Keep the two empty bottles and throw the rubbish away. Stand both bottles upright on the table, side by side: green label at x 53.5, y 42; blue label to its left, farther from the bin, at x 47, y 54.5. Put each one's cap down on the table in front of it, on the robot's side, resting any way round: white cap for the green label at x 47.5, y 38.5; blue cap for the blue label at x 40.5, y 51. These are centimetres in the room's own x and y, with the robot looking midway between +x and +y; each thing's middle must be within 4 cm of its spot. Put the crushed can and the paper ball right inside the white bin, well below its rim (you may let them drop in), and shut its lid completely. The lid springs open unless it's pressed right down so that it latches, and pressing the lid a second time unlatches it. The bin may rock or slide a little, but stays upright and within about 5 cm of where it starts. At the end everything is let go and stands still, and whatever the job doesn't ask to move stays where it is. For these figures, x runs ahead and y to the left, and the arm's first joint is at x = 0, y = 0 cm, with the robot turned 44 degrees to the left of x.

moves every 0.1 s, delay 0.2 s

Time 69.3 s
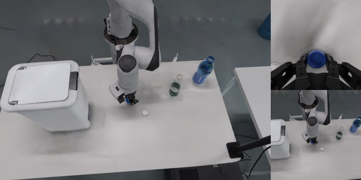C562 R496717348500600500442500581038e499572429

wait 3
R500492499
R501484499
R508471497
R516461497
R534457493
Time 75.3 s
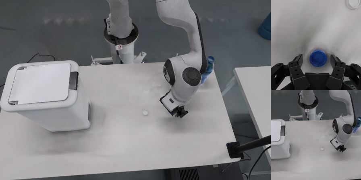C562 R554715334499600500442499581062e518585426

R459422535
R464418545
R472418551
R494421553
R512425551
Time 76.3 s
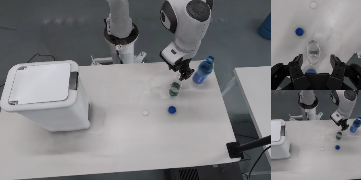C562 R551664360503600503442500581062e496557455

R504504491497500505500
R499503487497500505500
R497502486497500504500
R498502486497500504500
R498502486497500504500
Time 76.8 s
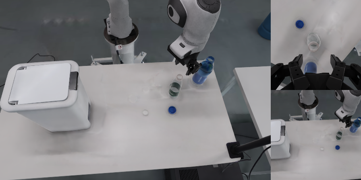C562 R557663363503600503442500581062e496557457

R499501487497501503500
R500501489498501502500
R501501493
R502500496
hold
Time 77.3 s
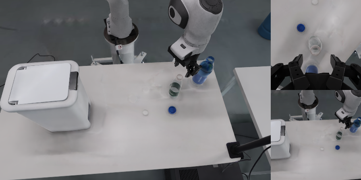C562 R556664361500600501442500582062e498557456

hold
R500499502
R499499502
R499499502
R499499502
R499499502
R499499502
R499499502
R499499502
R499499502
R499499502
R499499502
R499499502
R499500502
R499500502
R499501502
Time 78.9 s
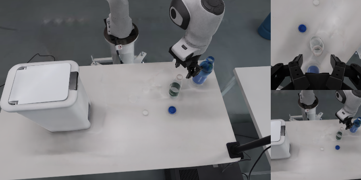C562 R557663360500600500442500582062e498558455

hold
hold
hold
hold
hold
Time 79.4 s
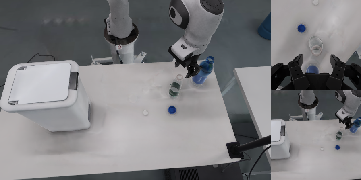C562 R556664360500600500442500582062e498558455

R500506500
R499513500
R499524501
R500533500
R501534499
R502533498
R504526496
R505520496
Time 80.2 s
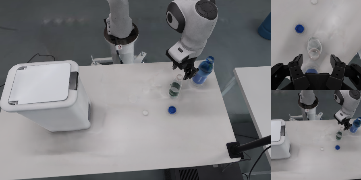C562 R555671361500600499442500582062e499558455

R505514495
R505510496
R505507496
R505506496
R505506496
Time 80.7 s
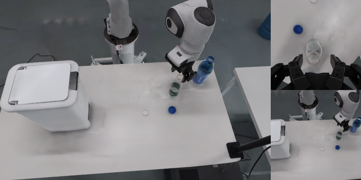C562 R555675361499600499442500582062e501559453

R505506496
R505506497501500499460
R505505497501499499460
R505503497501499499460
R504500497501499499460
R503498497501500500471
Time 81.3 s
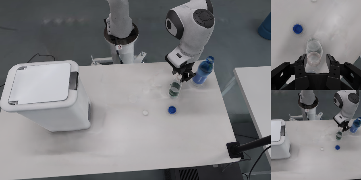C562 R555677361499600500442500582036e502560452

R501499499501500500475
R500499501501500501475
R499499502501500501475
R499498502
R499498501
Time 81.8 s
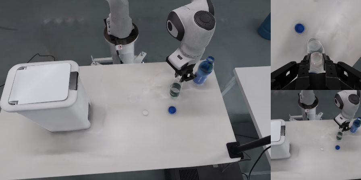C562 R557677360500600500442500581025e503560452

R499499501
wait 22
R499490500
R498481499
R493468492
R488457485
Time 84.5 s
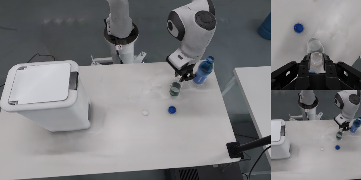C562 R556677360499600501442499582025e502560452

R477453467
R467454453
R458463440
R454472432
R454482428
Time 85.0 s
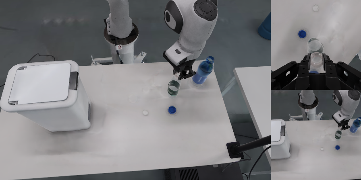C562 R549663353500600500443500582025e498559453

R457490426
R462501425501497499490
R466508425502497498490
R473520433502497497490
R479529441502498497490
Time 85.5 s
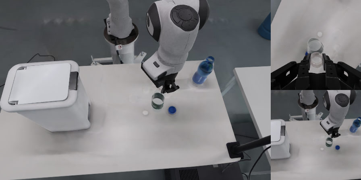C562 R528654331497600499443500582025e498562444

R491540456502498497490
R499548469502498497490
R507545479501497497490
R511539484500497496490
R512527488499497496490
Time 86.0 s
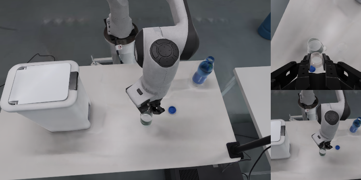C562 R517665316496600501444497583025e501571431

R511519489499498495490
R510514490499498495490
R509513491499498494490
R508513492499498495490
R508514492499498495490
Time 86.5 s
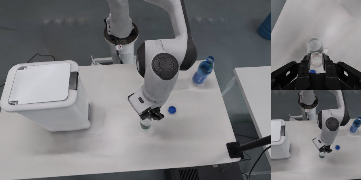C562 R518673314495600501443497582025e504575427

R508512493500498495490
R508511494500498495490
R508509494500498494490
R508507494500498494490
R508507493499498494490
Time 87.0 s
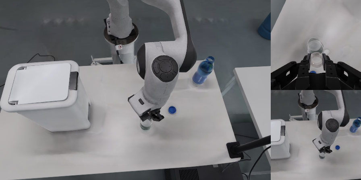C562 R518675314495600501443496582025e504576427

R508506493499498495490
R506506494499499496535
R504505496500499498535
R503502497500500499535
R502500497500500499526
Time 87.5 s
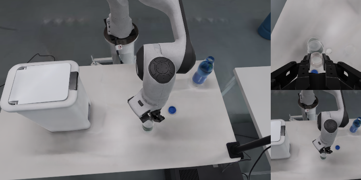C562 R519677313499600500442499581030e504576426

R501498497500500500513
R501498498
hold
hold
hold
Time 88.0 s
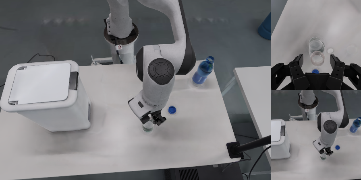C562 R520677312500600500442500581060e504577425

hold
hold
hold
hold
hold
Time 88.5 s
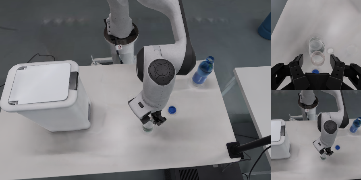C562 R520677312500600500442500581060e504577425

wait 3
R499491500
R499482500
R504467505
R508455510
R520451524
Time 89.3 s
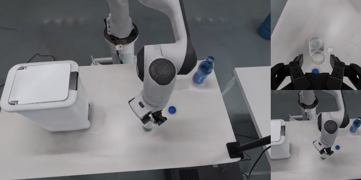C562 R521675312500600501441499581060e504577426

R531453536
R545462551499501502508
R554473563499500503508
R558484572500500503507
R558490576
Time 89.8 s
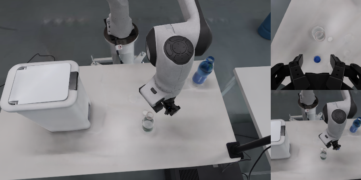C562 R532660318502600501442501581064e504571432

R556494575
R554496572
R553498570497500502500
R554499569497500502500
R554500568497500501500
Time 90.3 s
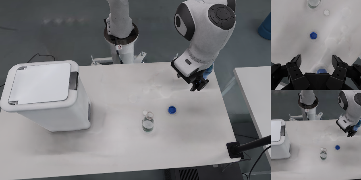C562 R558656343501600503442498581068e506564445

R555500567497500501500
R553501564496500501500
R552501563496500501500
R544501554496500501500
R537501547496500501500
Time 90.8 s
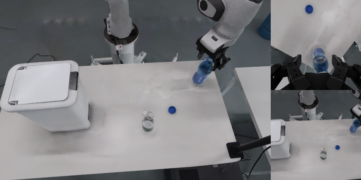C562 R583656367501600504442498581068e508561453

R519501529496500501500
R504500514496500501500
R494500503496501501500
R491500498496501501500
R491500499496501501500
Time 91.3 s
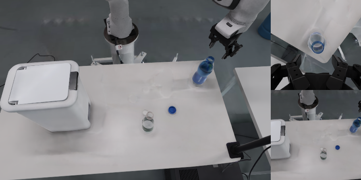C562 R597656381501600504441498581068e510561457

R492500500496500501500
R493500502497500501500
R494499504
R497499504
R500499503
